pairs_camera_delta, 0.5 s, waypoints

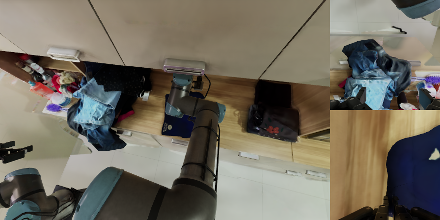R 117 -112 848, 16 6 99, -13 99 -4, 9. L -592 148 609, 19 -11 98, -97 -17 17, 88. Camera 857, -11 -38 -92

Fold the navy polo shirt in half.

R: position x=-8 y=+1 z=-42 rotation rx=+12.3 ry=+1.3 rz=-2.0 grip=-9
